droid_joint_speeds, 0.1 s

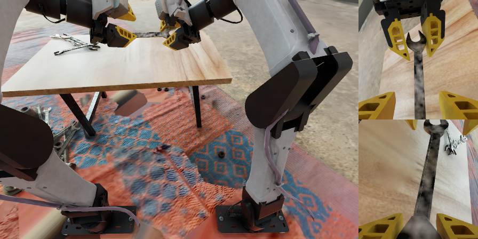R joints 18 112 138 -76 -46 -91, 377 30 378, 19 83 -53, 72 25 65, 29. L joints 5 90 114 -73 55 91, 343 112 414, 45 -78 -43, -73 -5 -68, 41. Camera -88 -3 554, 66 -1 -75, -1 -100 1

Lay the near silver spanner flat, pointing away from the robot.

[0.04, -0.49, -0.94, 0.83, 0.12, 0.65, 1.00, 0.23, -0.14, -0.01, 0.04, -0.07, -0.35, 0.55]
